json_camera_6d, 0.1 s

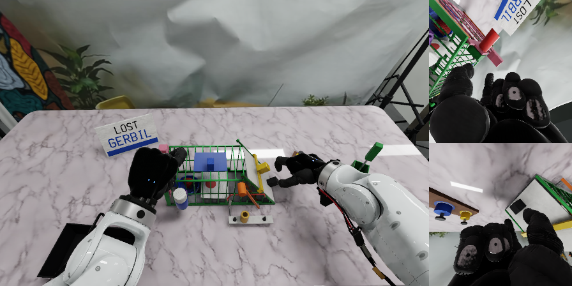R 202 101 663, -62 51 60, -8 72 -69, 37, tips -6 -124 198, -9 -176 195, 4 -124 128, 12 -119 122, 28 -129 114. L -108 53 534, 16 5 99, 8 -100 4, 33, tips -29 135 186, -29 176 185, -11 135 117, 3 131 110, 8 131 91. Camera 615, 1 -69 -73
{"right": {"position": [0.202, 0.101, 0.663], "rotation": [0.783, 0.470, 0.408, -0.076, 0.722, -0.688], "gripper": 0.037, "thumb": [-0.006, -0.124, 0.198], "index": [-0.009, -0.176, 0.195], "middle": [0.004, -0.124, 0.128], "ring": [0.012, -0.119, 0.122], "little": [0.028, -0.129, 0.114]}, "left": {"position": [-0.108, 0.053, 0.534], "rotation": [-0.984, -0.073, 0.161, 0.080, -0.996, 0.036], "gripper": 0.033, "thumb": [-0.029, 0.135, 0.186], "index": [-0.029, 0.176, 0.185], "middle": [-0.011, 0.135, 0.117], "ring": [0.003, 0.131, 0.110], "little": [0.008, 0.131, 0.091]}}

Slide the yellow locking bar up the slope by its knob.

{"right": {"position": [0.199, 0.105, 0.668], "rotation": [0.775, 0.482, 0.407, -0.086, 0.720, -0.689], "gripper": 0.040, "thumb": [-0.006, -0.125, 0.198], "index": [-0.009, -0.175, 0.195], "middle": [0.004, -0.124, 0.127], "ring": [0.012, -0.119, 0.122], "little": [0.028, -0.129, 0.114]}, "left": {"position": [-0.049, 0.028, 0.532], "rotation": [-0.979, -0.032, 0.200, 0.078, -0.970, 0.230], "gripper": 0.036, "thumb": [-0.029, 0.135, 0.186], "index": [-0.029, 0.176, 0.185], "middle": [-0.011, 0.135, 0.117], "ring": [0.003, 0.131, 0.110], "little": [0.008, 0.131, 0.091]}}
